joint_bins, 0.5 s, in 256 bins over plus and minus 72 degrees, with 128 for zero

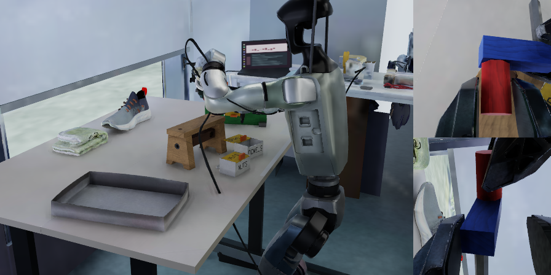R joints -60 -56 85 -47 -5 70 -39, 316 -51 183, 92 36 11, -9 -8 99, 39. L joints -85 43 -39 -5 -51 70 -30, 334 -15 187, 31 -66 -68, -94 -33 -11, 17. Camera -339 1240 549, 45 -83 -33, -88 -47 0

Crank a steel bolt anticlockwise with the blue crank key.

136 127 133 126 124 129 121 118 128 128 128 128 128 128 128 0
